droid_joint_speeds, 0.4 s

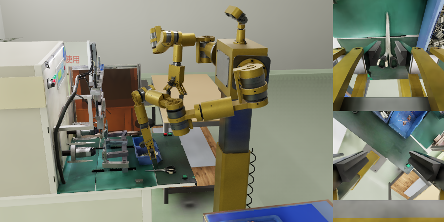R joints 0 87 24 -89 85 113 60, 273 -104 261, 6 6 -100, 64 -77 0, 82. L joints 14 86 -3 -52 -89 90 -63, 400 168 37, -23 0 -97, 0 -100 0, 29. Camera 513 1776 917, -10 -93 -34, -99 10 0

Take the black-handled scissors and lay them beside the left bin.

[0.00, 0.00, 0.00, 0.00, 0.00, 0.00, 0.00, 0.10, -0.21, -0.38, -0.21, -0.63, -0.12, 0.33, -0.28, 0.67]
